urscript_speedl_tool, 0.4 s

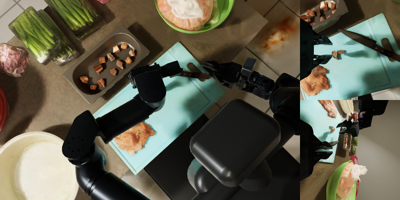R 217 880 268, -85 28 44, 47 6 88, 8. L -20 944 198, -2 100 -1, 33 0 -94, 35. Camera 1012, 0 99 16, 100 0 0

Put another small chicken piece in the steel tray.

speedl(in_tool([0.000, 0.000, 0.000, 0.00, 0.00, 0.00]), a=5) # right
rq_move(233) # right
speedl(in_tool([0.024, 0.016, 0.009, 0.00, 0.03, -0.03]), a=5) # left
rq_move(173) # left
